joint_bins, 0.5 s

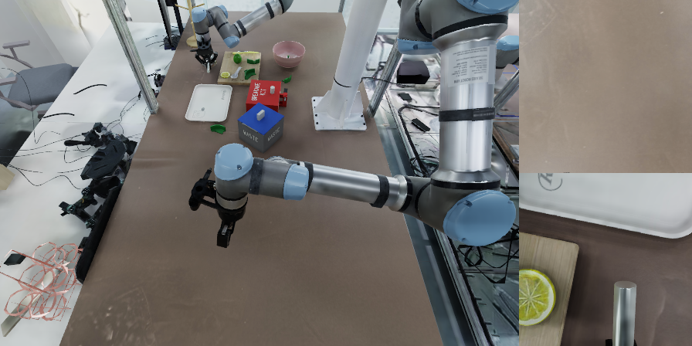R joints 57 -42 51 -71 126 -57, 730 -336 56, -1 -1 -100, 99 16 -1, 17. L joints -92 -84 -104 -90 -133 7, 475 804 275, 11 5 -99, -21 -97 -7, 87. Camera 377 1125 1005, 2 -58 -81, -100 -3 0

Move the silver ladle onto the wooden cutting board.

127 129 123 133 127 129 2 128 128 128 128 128 128 254
